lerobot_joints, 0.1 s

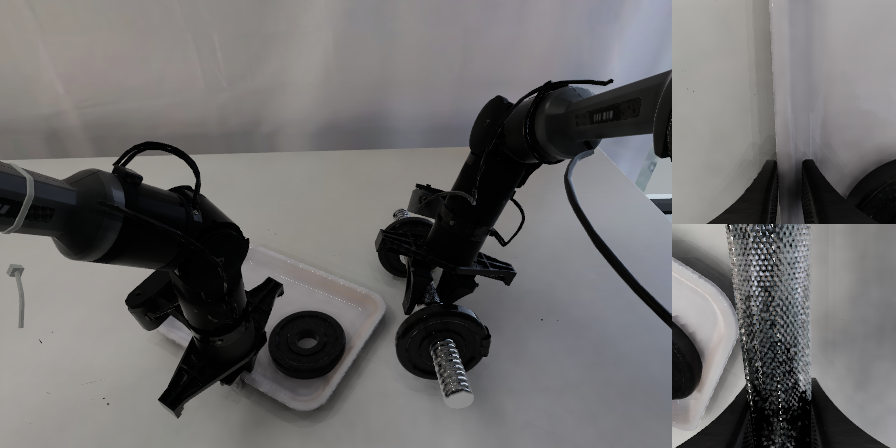R joints 12 123 -85 28 67 0, 362 -132 53, -15 33 -93, -3 -94 -33, 25. L joints -46 110 -65 8 43 -108, 295 86 25, 18 6 -98, 83 -54 12, 13. Camera -10 -43 462, 79 2 -61, 0 -100 -4
{"right_j1.pos": 12.2, "right_j2.pos": 123.4, "right_j3.pos": -85.0, "right_j4.pos": 27.8, "right_j5.pos": 67.3, "right_j6.pos": 0.2, "right_grip.pos": 25, "left_j1.pos": -45.9, "left_j2.pos": 110.1, "left_j3.pos": -64.8, "left_j4.pos": 8.5, "left_j5.pos": 42.9, "left_j6.pos": -108.1, "left_grip.pos": 13}

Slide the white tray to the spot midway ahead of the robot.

{"right_j1.pos": 8.2, "right_j2.pos": 120.4, "right_j3.pos": -78.6, "right_j4.pos": 29.7, "right_j5.pos": 58.4, "right_j6.pos": 6.6, "right_grip.pos": 0, "left_j1.pos": -41.9, "left_j2.pos": 109.4, "left_j3.pos": -66.2, "left_j4.pos": 6.3, "left_j5.pos": 43.4, "left_j6.pos": -93.2, "left_grip.pos": 0}
